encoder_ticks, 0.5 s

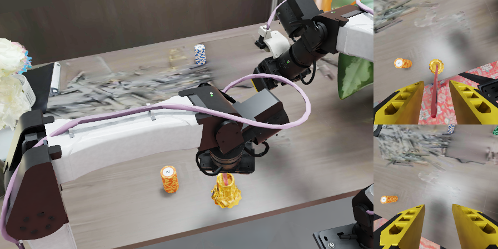R joints 15 79 72 -48 -8 1, 336 -197 216, 51 28 -82, 32 -94 -12, 49. L joints -77 100 89 -63 -26 -56, 157 -40 181, 48 -13 -87, -29 -96 -1, 44. Camera -242 72 701, 71 -7 -70, -19 -98 -9
2220,2946,2867,1497,1960,2055,49,1177,3190,3062,1328,1757,1415,44

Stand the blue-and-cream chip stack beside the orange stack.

2220,2946,2867,1497,1961,2055,49,1221,3075,3051,1430,1812,1542,51
